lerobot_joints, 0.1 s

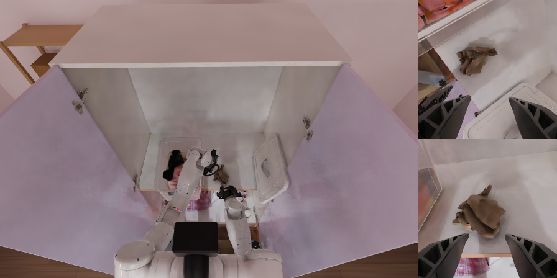R joints -91 -89 79 -83 11 22 -5, 516 -116 89, 85 13 -51, 8 -99 -12, 43. L joints 47 -100 -72 -73 -104 2 88, 565 -40 281, 39 -31 -87, 80 -36 49, 45. Camera -73 -45 1312, 63 4 -78, 5 -100 -1
{"right_j1.pos": -90.9, "right_j2.pos": -88.5, "right_j3.pos": 79.4, "right_j4.pos": -83.0, "right_j5.pos": 10.8, "right_j6.pos": 22.1, "right_j7.pos": -4.9, "right_grip.pos": 55, "left_j1.pos": 46.6, "left_j2.pos": -99.7, "left_j3.pos": -71.7, "left_j4.pos": -72.7, "left_j5.pos": -103.9, "left_j6.pos": 2.3, "left_j7.pos": 88.4, "left_grip.pos": 58}

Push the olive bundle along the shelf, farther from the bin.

{"right_j1.pos": -86.7, "right_j2.pos": -97.6, "right_j3.pos": 80.6, "right_j4.pos": -73.5, "right_j5.pos": 12.6, "right_j6.pos": 19.5, "right_j7.pos": -11.4, "right_grip.pos": 49, "left_j1.pos": 38.7, "left_j2.pos": -82.7, "left_j3.pos": -56.1, "left_j4.pos": -73.1, "left_j5.pos": -124.6, "left_j6.pos": -14.4, "left_j7.pos": 89.5, "left_grip.pos": 58}
